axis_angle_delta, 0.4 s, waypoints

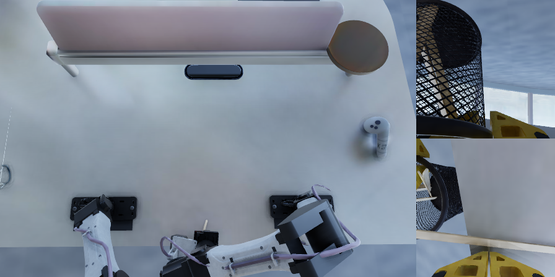R -102 -5 12, 13 0 -99, 99 -7 13, 0. L -161 64 -73, 67 -22 -71, 20 97 -11, 7. Camera 2 -2 846, 26 -2 -97, -1 -100 1

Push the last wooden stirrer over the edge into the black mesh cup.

right position: 2.4 0.7 2.9; rotation: 0.12 0.35 -0.93 8.6
left gripper: 0.0
